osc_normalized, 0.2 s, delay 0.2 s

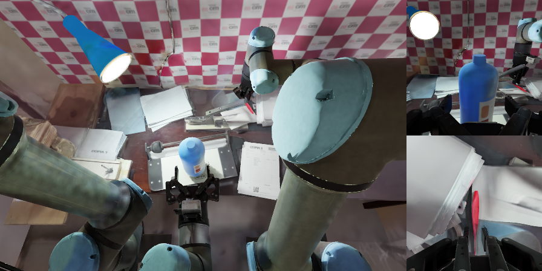R 608 -150 29, 2 1 -100, -47 88 0, 24. L 242 51 171, 96 9 -26, 10 -100 0, 88. Camera 71 -4 748, 43 4 -90, 4 -100 -3

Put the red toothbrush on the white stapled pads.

[0.001, 0.001, -0.010, 0.000, 0.000, 0.000, 0.46, 0.000, 0.000, 0.000, 0.000, 0.000, 0.000, -1.00]
